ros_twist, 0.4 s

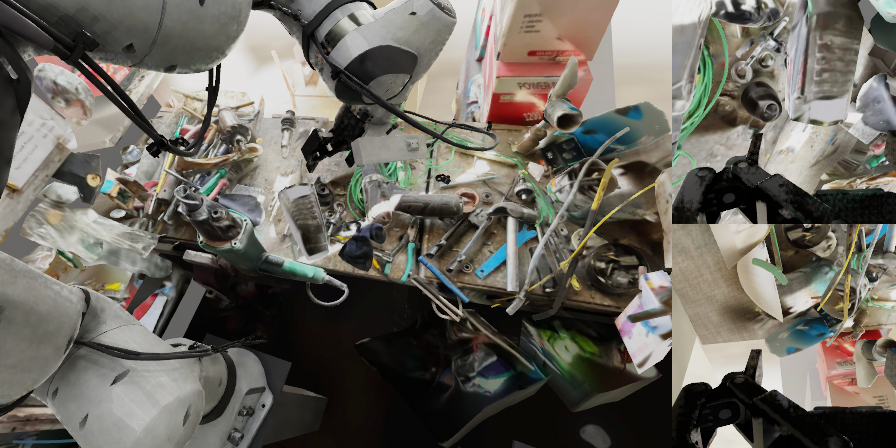R 349 -368 392, 49 0 -87, 3 100 1, 88. L 434 213 171, -17 50 -85, -64 60 48, 88. Camera 61 -8 700, 41 27 -87, 31 -94 -15

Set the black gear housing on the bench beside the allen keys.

right_twist: {linear: {x: 0.000, y: 0.000, z: 0.000}, angular: {x: 0.00, y: 0.00, z: 0.00}}
right_gripper: {position: 0.088}
left_twist: {linear: {x: 0.072, y: -0.025, z: 0.055}, angular: {x: 0.00, y: 0.00, z: 0.00}}
left_gripper: {position: 0.088}
